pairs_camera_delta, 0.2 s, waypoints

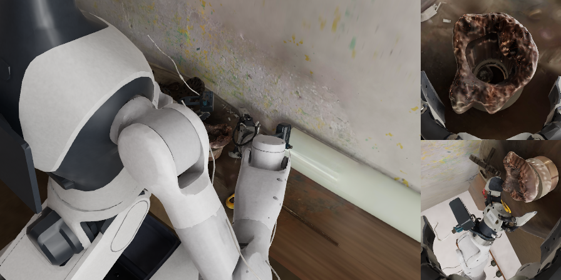R 81 -28 1252, -20 -30 93, -8 95 29, 126. L -7 -16 1383, 75 44 49, -1 75 -66, 126. Camera 1114, 0 -66 -75

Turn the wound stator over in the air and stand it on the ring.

R: position x=+0 y=+0 z=+0 rotation rx=+0.0 ry=+0.1 rz=+0.0 grip=+1 | L: position x=-23 y=-21 z=-19 rotation rx=+0.0 ry=-0.6 rz=+0.0 grip=+1
